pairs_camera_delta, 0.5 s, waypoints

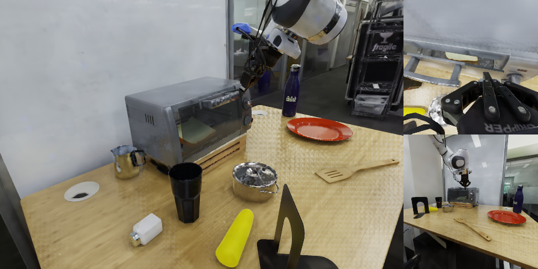R 124 -134 721, -47 70 53, 52 -27 81, 0. Camera 411, -3 -91 -41

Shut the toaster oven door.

position x=-27 y=-4 z=+18 rotation rx=+0.7 ry=-1.7 rz=+0.0 grip=+1
